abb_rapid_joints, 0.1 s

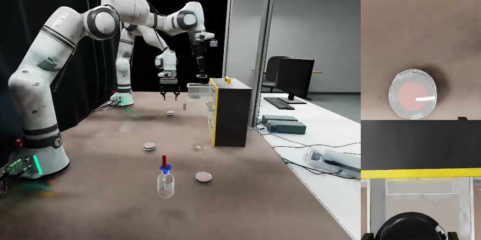R joints 34 36 2 -60 -7 105 38, 637 -91 343, 19 2 -98, -1 -100 -2, 61. L joints 20 15 -52 -135 18 143 47, 429 251 117, 0 -3 -100, -100 4 -1, 81. Camera 557 -1227 462, -3 95 -32, 100 4 1
T_ROB_R: MoveAbsJ [33.8,35.9,2.1,-60.1,-6.6,105.0,37.8], vmax, fine, tool0;
T_ROB_R: g_MoveTo 61.3;
T_ROB_L: MoveAbsJ [19.7,14.5,-52.2,-135.1,18.0,143.3,46.8], vmax, fine, tool0;
T_ROB_L: g_MoveTo 80.6;

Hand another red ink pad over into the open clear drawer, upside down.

T_ROB_R: MoveAbsJ [34.1,37.3,1.5,-57.7,-7.3,103.8,38.0], vmax, fine, tool0;
T_ROB_R: g_MoveTo 21.4;
T_ROB_L: MoveAbsJ [19.0,15.2,-51.1,-134.9,19.3,142.9,46.0], vmax, fine, tool0;
T_ROB_L: g_MoveTo 80.0;
